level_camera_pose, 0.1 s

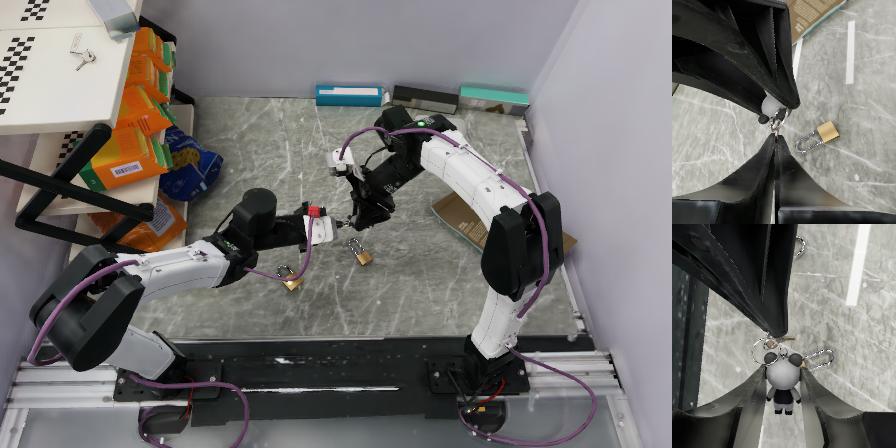R 76 773 480, -68 70 -24, -16 18 97, 29. L 37 770 462, 94 17 28, 18 43 -88, 2. Camera 943, 4 86 52, 100 -4 0
R519693370432570476484518597029 L509693366594517528518543412002

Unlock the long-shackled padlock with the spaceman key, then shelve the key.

R518691370425563480478505597019 L508693368587528541517562423000
